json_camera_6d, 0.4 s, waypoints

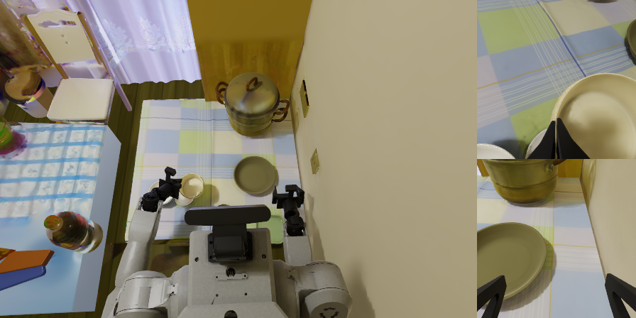R 211 129 1295, -4 -65 76, 100 -5 1, 89. L -271 102 1345, 39 -34 86, 91 32 -28, 2. Camera 1377, -1 -45 -89
{"right": {"position": [0.211, 0.129, 1.295], "rotation": [-0.030, -0.758, -0.651, 0.999, -0.049, 0.011], "gripper": 0.089}, "left": {"position": [-0.271, 0.102, 1.345], "rotation": [0.173, -0.884, -0.434, 0.905, 0.316, -0.284], "gripper": 0.002}}

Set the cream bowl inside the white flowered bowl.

{"right": {"position": [0.211, 0.129, 1.295], "rotation": [-0.030, -0.758, -0.651, 0.999, -0.049, 0.011], "gripper": 0.089}, "left": {"position": [-0.362, 0.144, 1.324], "rotation": [0.257, -0.896, -0.361, 0.890, 0.365, -0.272], "gripper": 0.000}}
